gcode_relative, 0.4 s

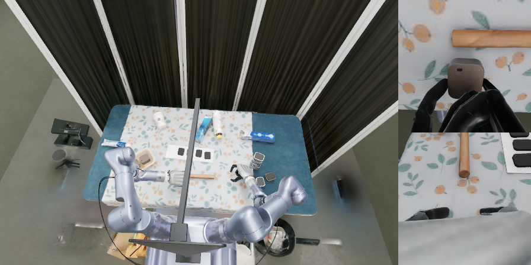R 349 -209 48, -6 76 -64, 100 3 -5, 45, tips -14 90 125, -25 127 141, -30 80 93, -38 85 71, -52 85 59. L 283 90 53, -15 0 -99, 4 -100 0, 46, tips 23 89 122, 42 128 137, 34 78 80, 43 82 63, 56 84 49. Camera -140 -34 1329, 52 3 -86, 7 -100 1

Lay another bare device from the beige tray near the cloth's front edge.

T1 G91 G1 X0.0 Y0.0 Z0.0 A0.0 B0.0 C0.0 S42.2
T2 G91 G1 X-13.1 Y-39.7 Z-3.4 A0.2 B0.0 C-16.6 S30.8
